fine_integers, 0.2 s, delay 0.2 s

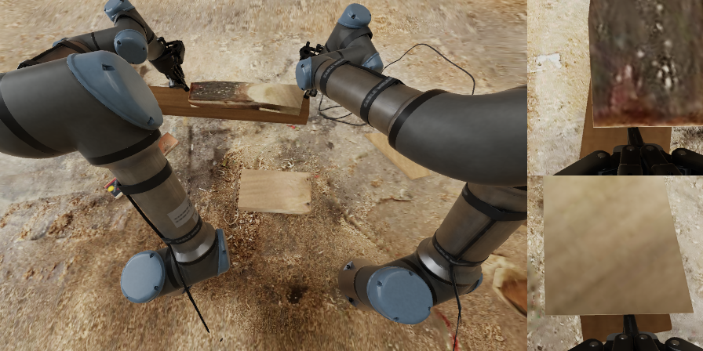R 676 -120 126, 5 25 -97, 98 -20 -1, 0. L 694 379 127, 2 -26 -97, -100 -10 1, 0. Camera 69 2 769, 36 4 -93, 6 -100 -2
67553,-12033,12556,-22968,-18701,-2887,31,69363,37943,12666,21833,-19804,2753,0

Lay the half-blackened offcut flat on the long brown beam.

67529,-11961,12478,-22858,-18700,-3006,5,69476,38111,12493,21766,-19805,2840,0
